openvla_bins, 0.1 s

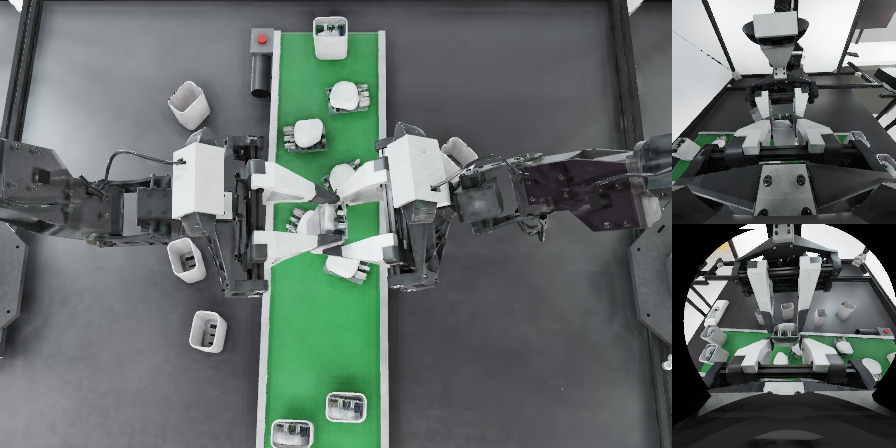R -4 4 700, -88 19 44, -7 -96 28, 42. L -7 -5 662, 96 2 28, 5 97 -24, 34. Camera 817, -2 -28 -96

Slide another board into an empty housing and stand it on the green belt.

128 128 128 128 128 128 0 128 128 128 128 128 128 187
